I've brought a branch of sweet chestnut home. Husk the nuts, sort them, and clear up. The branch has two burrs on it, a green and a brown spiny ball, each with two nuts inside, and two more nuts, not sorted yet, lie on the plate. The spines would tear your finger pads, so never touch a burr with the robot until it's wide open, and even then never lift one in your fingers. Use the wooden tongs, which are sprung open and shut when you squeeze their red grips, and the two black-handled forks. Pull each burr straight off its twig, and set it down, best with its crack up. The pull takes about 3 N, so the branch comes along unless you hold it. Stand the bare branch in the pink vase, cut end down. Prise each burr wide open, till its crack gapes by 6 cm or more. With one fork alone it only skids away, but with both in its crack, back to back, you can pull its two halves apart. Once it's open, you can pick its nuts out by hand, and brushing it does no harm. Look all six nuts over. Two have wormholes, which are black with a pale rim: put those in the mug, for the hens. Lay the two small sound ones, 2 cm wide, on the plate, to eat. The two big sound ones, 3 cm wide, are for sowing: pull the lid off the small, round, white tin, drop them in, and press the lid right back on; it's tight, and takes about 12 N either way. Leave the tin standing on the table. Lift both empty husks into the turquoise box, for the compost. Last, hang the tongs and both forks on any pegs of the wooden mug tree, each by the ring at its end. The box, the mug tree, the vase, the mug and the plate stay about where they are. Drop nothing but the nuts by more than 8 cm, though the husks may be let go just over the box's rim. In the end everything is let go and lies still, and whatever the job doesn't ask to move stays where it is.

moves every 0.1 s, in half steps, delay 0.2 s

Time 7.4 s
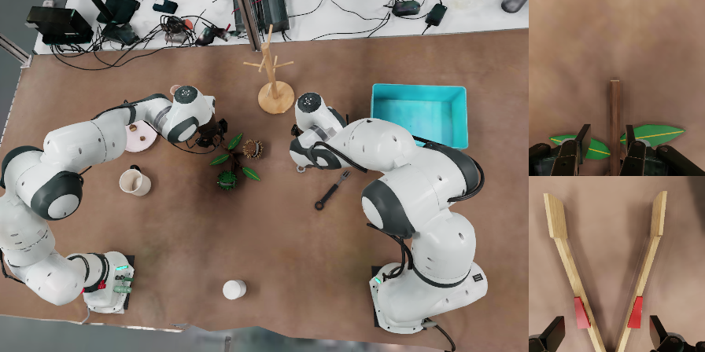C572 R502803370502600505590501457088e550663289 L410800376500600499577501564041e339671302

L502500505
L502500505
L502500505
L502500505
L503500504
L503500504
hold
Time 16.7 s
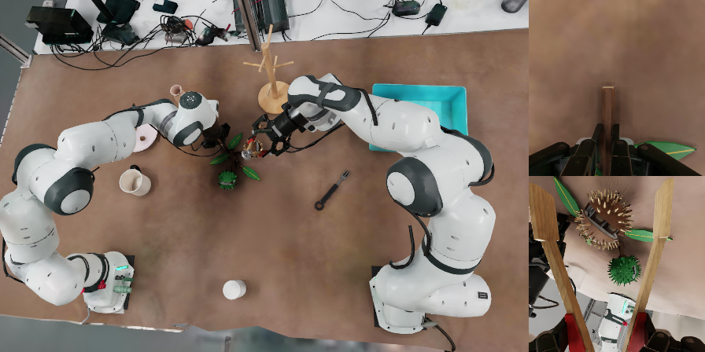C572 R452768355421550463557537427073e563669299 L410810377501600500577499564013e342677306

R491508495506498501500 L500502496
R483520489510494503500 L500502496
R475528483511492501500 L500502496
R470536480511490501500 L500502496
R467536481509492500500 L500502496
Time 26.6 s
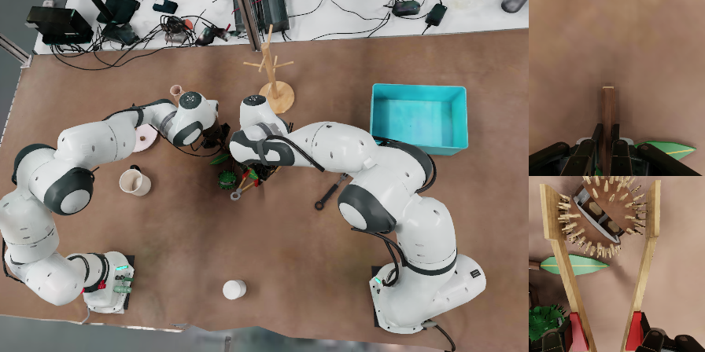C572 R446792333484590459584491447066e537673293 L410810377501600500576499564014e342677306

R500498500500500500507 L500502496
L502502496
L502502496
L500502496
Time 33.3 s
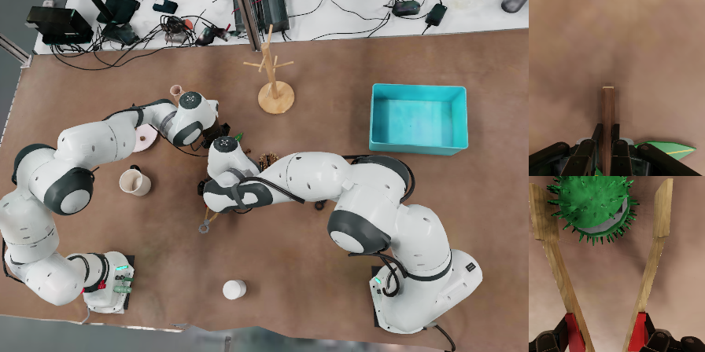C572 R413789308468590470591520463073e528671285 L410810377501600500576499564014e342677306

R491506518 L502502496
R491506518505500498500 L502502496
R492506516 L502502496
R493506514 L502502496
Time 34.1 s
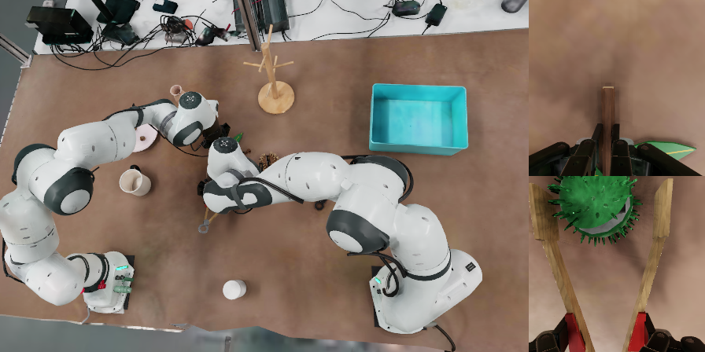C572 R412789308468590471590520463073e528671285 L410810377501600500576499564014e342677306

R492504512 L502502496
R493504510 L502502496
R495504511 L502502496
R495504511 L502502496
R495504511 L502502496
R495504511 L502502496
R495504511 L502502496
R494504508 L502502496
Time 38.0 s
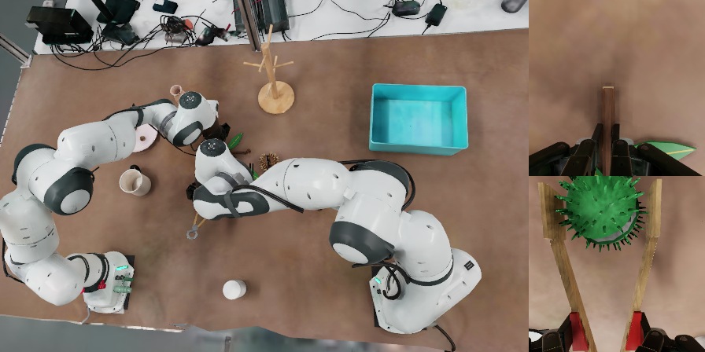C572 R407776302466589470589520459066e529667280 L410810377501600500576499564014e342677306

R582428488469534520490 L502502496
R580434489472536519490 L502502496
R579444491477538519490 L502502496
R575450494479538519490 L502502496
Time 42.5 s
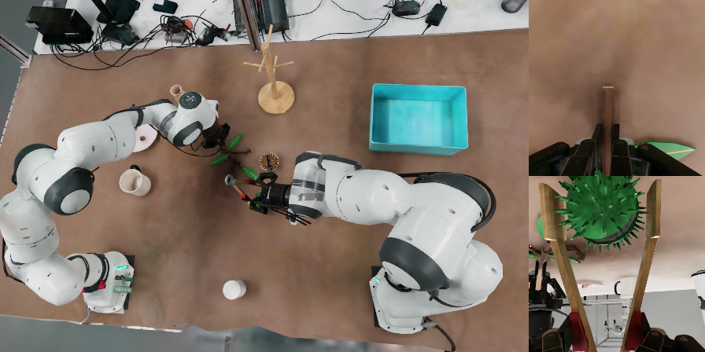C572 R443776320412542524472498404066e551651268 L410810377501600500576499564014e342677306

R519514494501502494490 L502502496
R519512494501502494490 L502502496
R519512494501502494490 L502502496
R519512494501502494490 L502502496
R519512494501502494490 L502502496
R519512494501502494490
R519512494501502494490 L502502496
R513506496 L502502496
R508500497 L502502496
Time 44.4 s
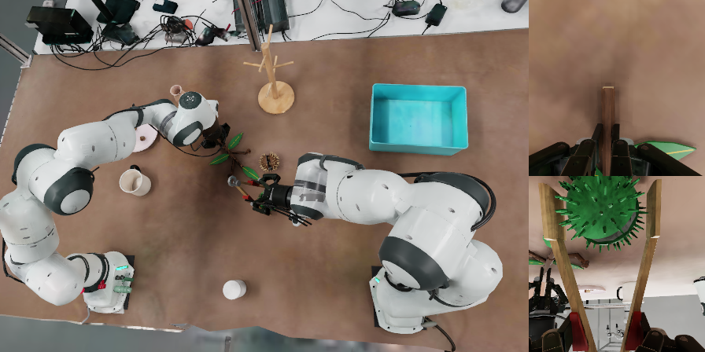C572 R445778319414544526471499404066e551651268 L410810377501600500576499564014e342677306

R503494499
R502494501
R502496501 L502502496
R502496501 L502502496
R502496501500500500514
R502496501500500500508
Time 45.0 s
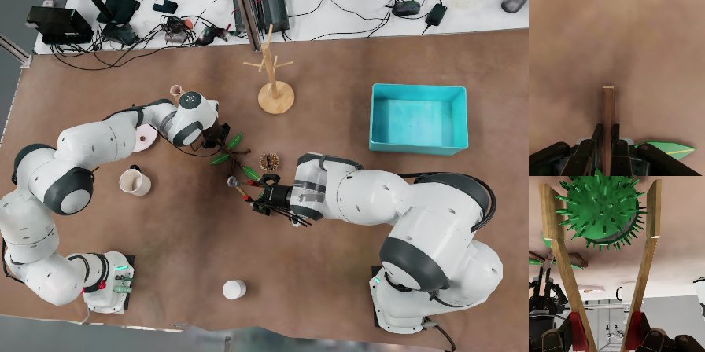C572 R445778319414544526471500404066e551651268 L410810377501600500576499564014e342677306

R502496501500500500508
R502496501
R503496499
R501496498
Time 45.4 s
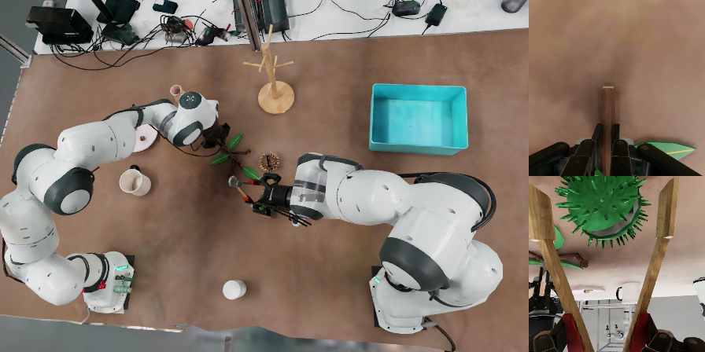C572 R445778319414544526471500404075e551651268 L410810377501600500576499564014e342677306

hold
L502502496
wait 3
L502502496
R508474497 L502476496
R513448496 L502452496
R519426494 L499428497
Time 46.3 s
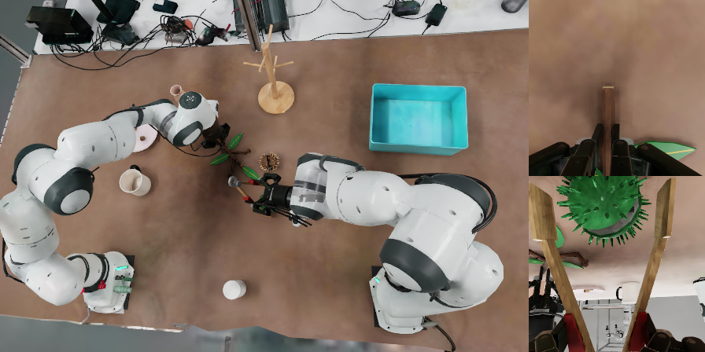C572 R445777319414544526471500404075e551651267 L410810377501600500576499564014e342677306

R522412491 L501406503500498500490
R530420493502492496500 L499394515498496490490
R538434497503488490500 L493392523495494484490
R547466509506478483500 L479402536489490474490
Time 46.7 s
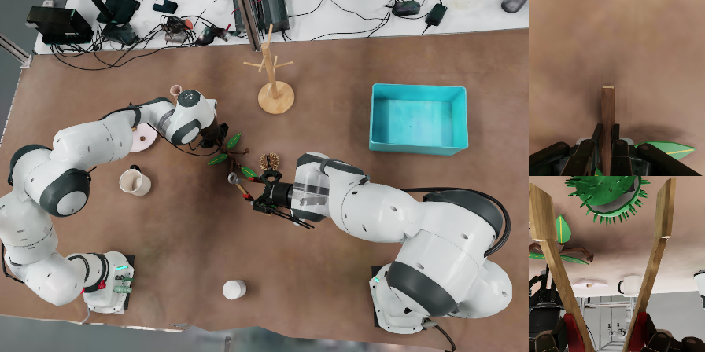C572 R447767319414544526471500404075e553647256 L410804376501600498575500566014e339674305

R553492520510472476500 L467414546484486465490
R557516534512466472500 L464422553483484460490
R559532542511464470500 L463426555482484457490
R558542545512462468500 L465426554482484457490
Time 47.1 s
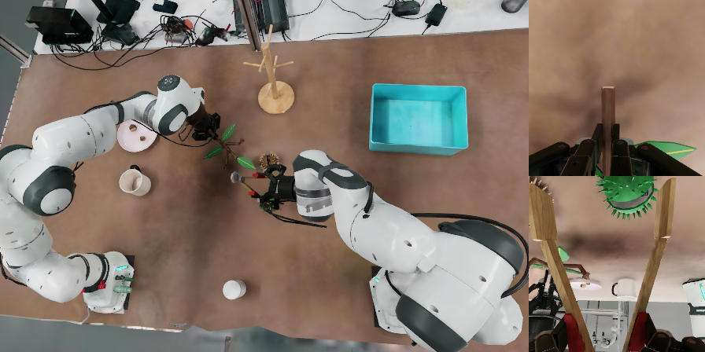C572 R455763321417553519484510402075e555645246 L405794381517598491570495572014e332670305

R552544547512462468500 L473424553480484456490
R547546549512460468500 L476422555481484454490
R542548551510460467500 L479418559481484454490
R541550555510460467500 L480418566482484452490
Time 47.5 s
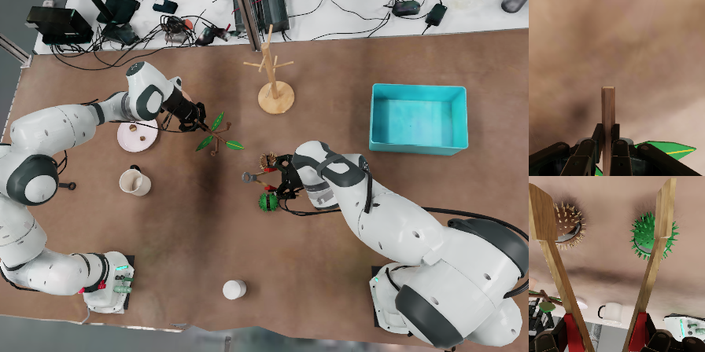C572 R465768327424565510503519402075e556645248 L398789387536592484561490579014e322669308

R541552555510460467500 L481422571482484452490
R541554555510458467500 L482426574482484452490
R543556556509458469500 L481430576482484452490
R543558556509460469500 L480430578483482451490
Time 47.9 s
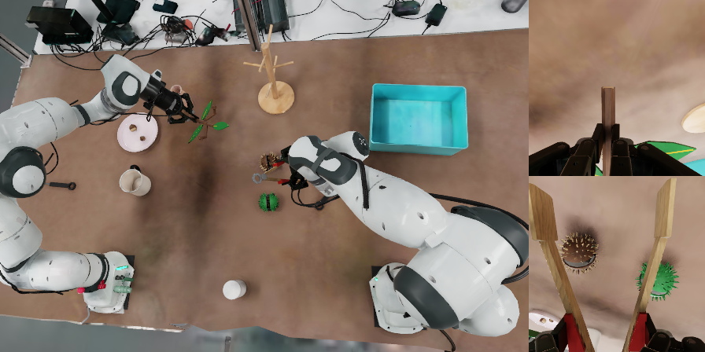C572 R474773333437578503527525407075e557646254 L391781393557579479549487586014e312670311

R546560555509460469500 L479430579483482451490
R547562553510460467500 L477428580483484451490
R549562554510458467500 L474426581483484451490
R549562554508458466500 L473426583484484449490
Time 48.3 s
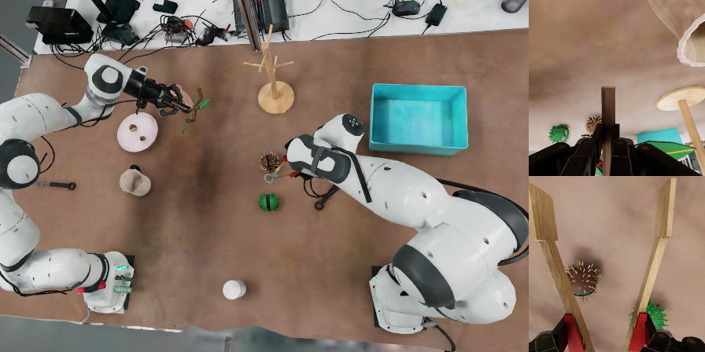C572 R483778341453588499550525417075e558647261 L386774400576562479536488593014e304674315

R550564552508460466500 L471426584484482449490
R550566552509460464500 L467428582484482449490
R551568549509458464500 L465428581484482449490
R553568550509458464500 L463428580483482451490
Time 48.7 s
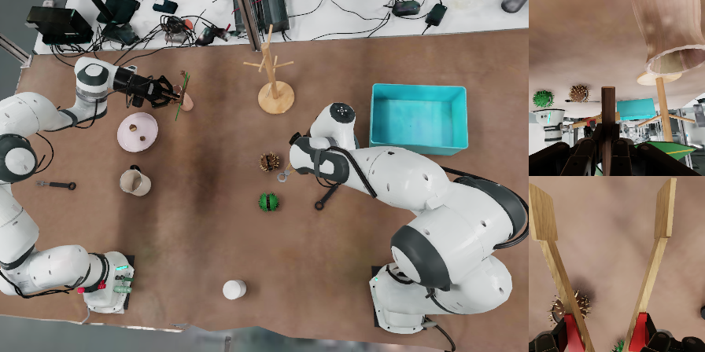C572 R494784349472596500572520433075e558650268 L380766410591537483521493597014e295682320

R553570550509460464500 L462426579483482451490
R551576546508464466500 L460428578483484451490
R548580543507466468500 L459430576482484452490
R538588535504472475500 L464450567484486460490
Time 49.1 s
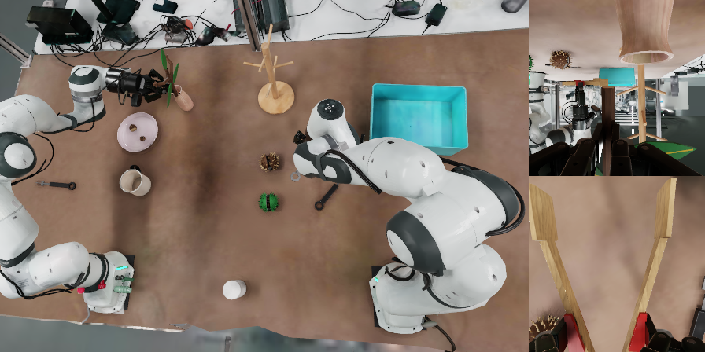C572 R501789355487599503585513448075e558652273 L375761417598517490511498599014e288689323

R528588528501480480500 L469466556488490467490
R522582523499484484500 L476476546492494476490
R516576517497490487500 L484484537496498482490
R513570514497492489500 L488488532497500487490
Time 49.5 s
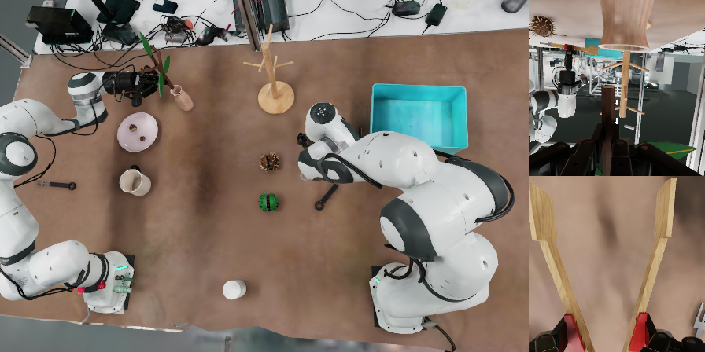C572 R506796359497600507591506459075e556655278 L370758423600499497503506600014e283696325

R512564511497494492500 L491490527500500491490
R512560508497496492500 L492490525502502492490
R512558506497496492500 L491490522502502492490
R512556506496496491500 L491490522504502493490
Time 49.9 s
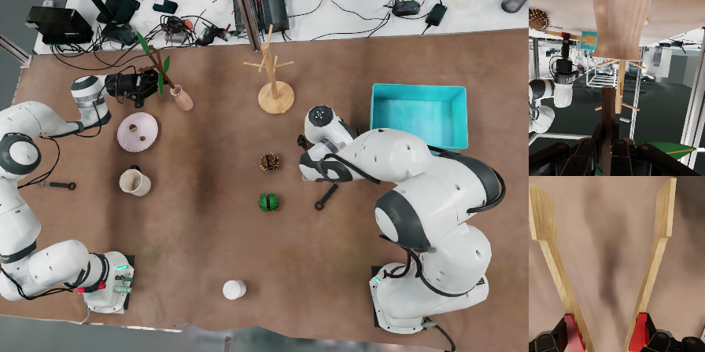C572 R506802360498600508592505461075e555657282 L369760425600494499501508600014e282701327

R512556506496494491500 L492492520503502495490
R514552507496496491500 L492488520503502495490
R514548507497496492500 L494484520505502496490
R512542506497496492500 L494480520505502496490
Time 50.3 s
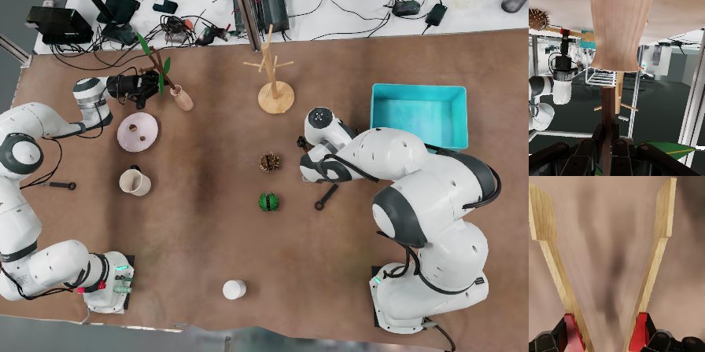C572 R506804360499600508592504462075e554659284 L369763426600492500501509600014e282703327

R513540505497496492500 L495476518505502496490
R513538505496496491500 L495476518506502496490
R513538505496496491500 L494476517505502498490
R514538503496496491500 L494476517505502498490
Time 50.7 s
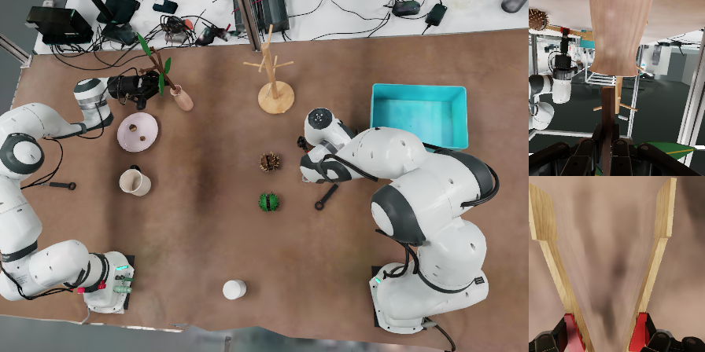C572 R506805361498600508592505461075e554659285 L369763426600492500501509600014e282704327

R516538504496496491500 L494476517505502498490
R517538502496496491500 L494476517505502498490
R516538504496496491500 L494476517505502498490
R516538504496496491500 L494480515
R514538503496496491500 L499490511
R515538501496496491500 L502498505
R515538501496496491500 L502504501
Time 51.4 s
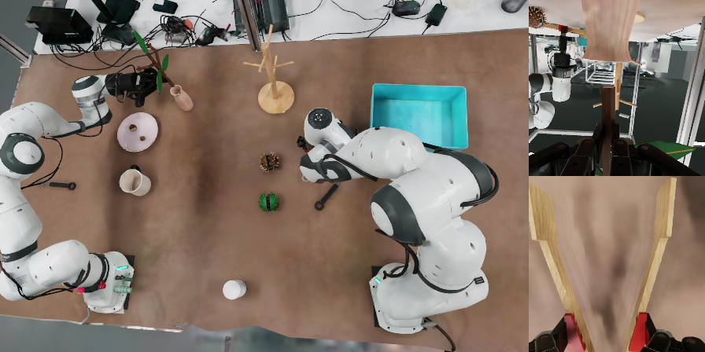C572 R506805361498600508592505461075e554659285 L368760427600491500501507600014e282704327

R517538502496496491500 L502504501
R517538502496496491500
R517538502496496491500
R500500500500500500500 L500500500500500500490
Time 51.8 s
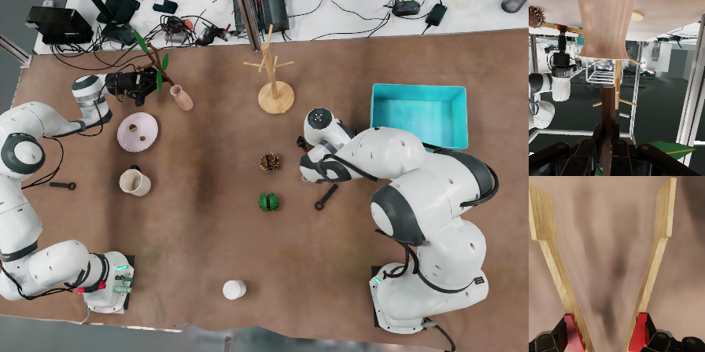C572 R506805361498600508592505461075e554659285 L368760428600491499501506600014e282704328

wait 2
R503502495
R504504493
R504506493
R504506493
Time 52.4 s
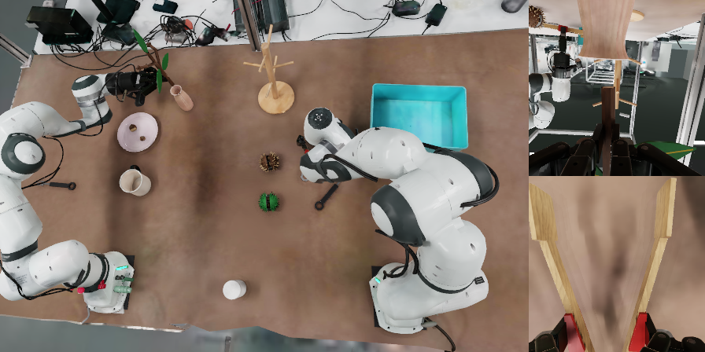C572 R505804362498600510592506461075e554659285 L368760428600491499501506600014e282705328

R504512493495500497500 L502510496
R505520491493500496500 L503522495500502500490
R505528491492500494500 L505532494
R505534491490500493500 L506540492
R505540496488500492500 L505546494501502503490
R504540500488500492500 L503548495
R506534505490500493500 L502548496
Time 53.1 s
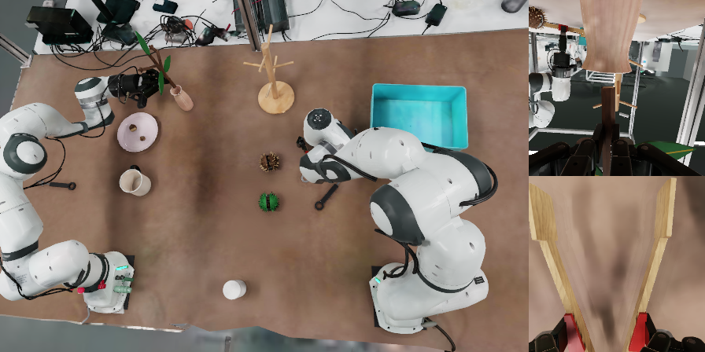C572 R505806360499600507592504461075e553660286 L369764427599490499502508600014e282707328

R505528507492500494500 L500544496505502503490
R506520505494500495500 L500538496505502503490
R506516505496500495500 L499530497504504505490
R507514504496500495500 L500526496504504505490
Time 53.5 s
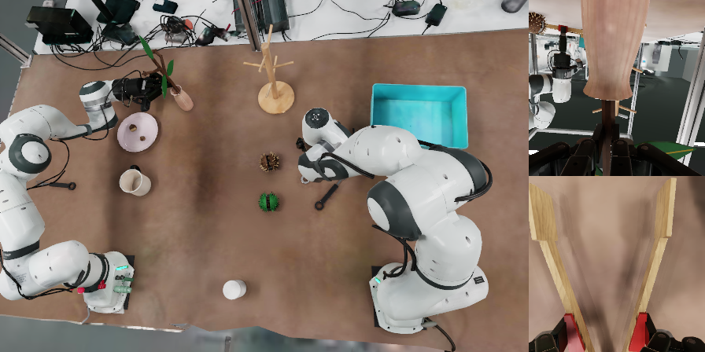C572 R505809360500600505592502461075e553661287 L369769427599490500501509600014e283710329

R507514504496500495500 L500526496506504505490
R507514504496500495500 L499528493506504505490
R508514502496500495500 L499530493506504505490
R508516502496500495500 L499528493504504505490
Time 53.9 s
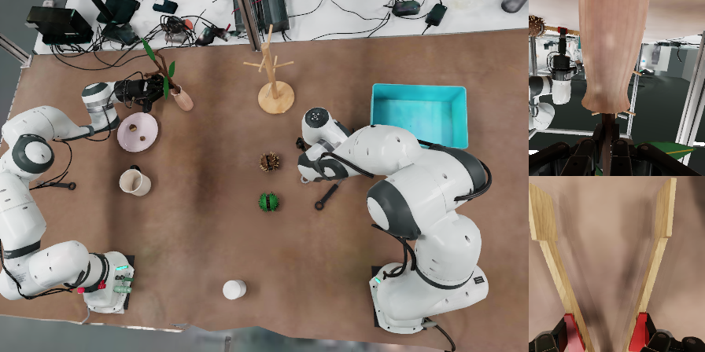C572 R505809360500600505592502461075e552661288 L370771427599489500501509600014e283712330

R508516502496500495500 L499522493504504505490
R506516501496500495500 L499516493504504505490
R506516501496500495500 L496512494506504505490
R506516501496500495500 L496510494506504505490
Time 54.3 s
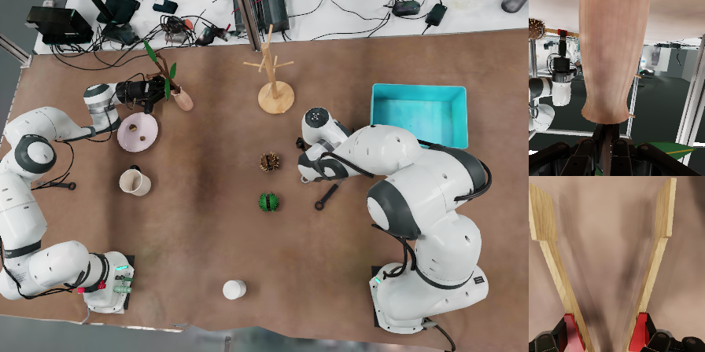C572 R505809360500600505592502461075e552661288 L370773427599489500501510600014e283714330

R506514501496500495500 L496510494506504505490
R506514501496500495500 L497512492506504505490
R505514503 L498512490506504505490
R505512503 L499510493504504505490
R505510503 L499508493
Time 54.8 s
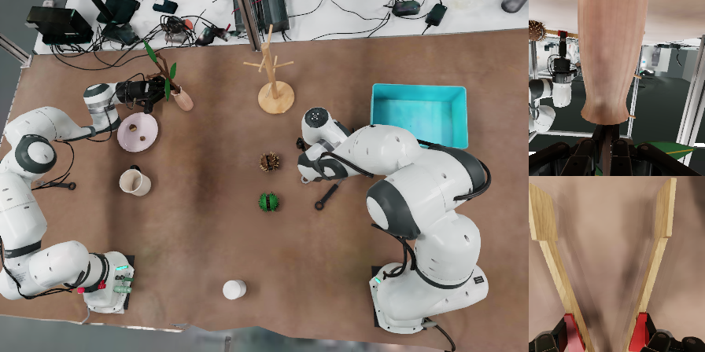C572 R505809360500600504592501461075e552662288 L370774427600490500501509600014e284714330

R505510503 L498508495
R504508502 L498508495
R503508504 L498508495
R501506503 L498508495
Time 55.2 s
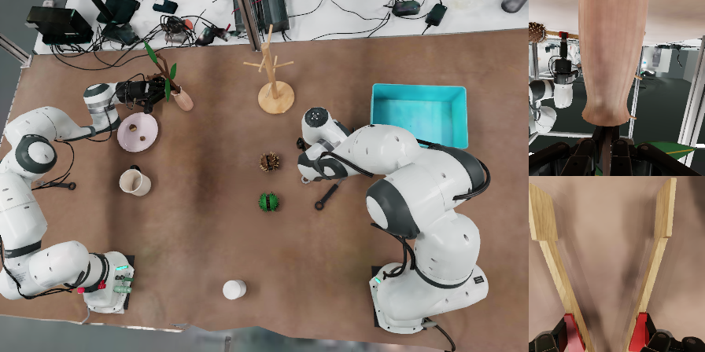C572 R506810360501600504592501461075e552662288 L370774427600490499502508600014e284714330

R502506501 L498508495
R502506501 L498508495
R504506502 L499506497
R504506502
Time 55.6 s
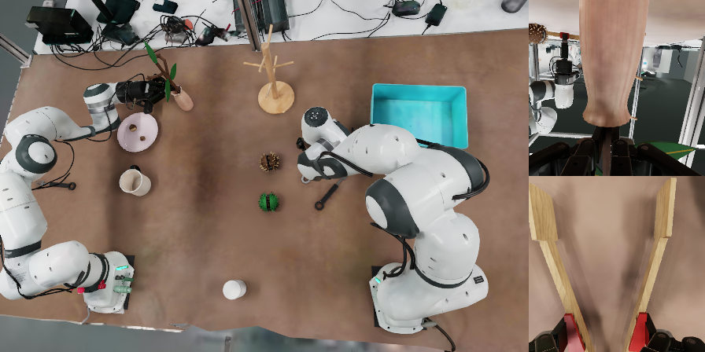C572 R506810360501600504592501461075e552662289 L370774426600491498502508600014e284714330

R504506502
R504506502
R502506501
R502506501
